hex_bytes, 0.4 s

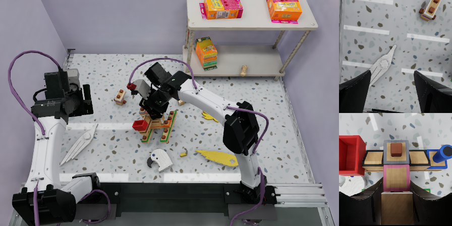R -59 826 464, -52 85 5, 27 11 96, 31. L -326 743 439, -9 77 63, 99 0 13, 70. Camera 961, 0 87 49, 100 -1 0

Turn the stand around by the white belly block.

73F7F67995877A1A3FFFF8008008008008008002F2
